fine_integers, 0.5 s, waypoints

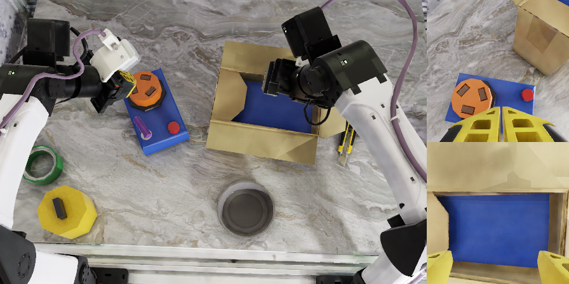R 374 -129 233, 38 12 -92, -13 -98 -18, 69. L 379 192 238, 41 -57 -71, -81 -58 -1, 0. Camera -3 -5 935, 35 3 -94, 4 -100 -2
37431,-12891,23302,-29266,2453,-5599,6873,37890,19186,23787,23363,-12035,9639,0

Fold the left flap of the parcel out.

39130,-5532,23703,-25642,2730,-4193,6912,37908,19181,23809,23361,-12047,9662,0
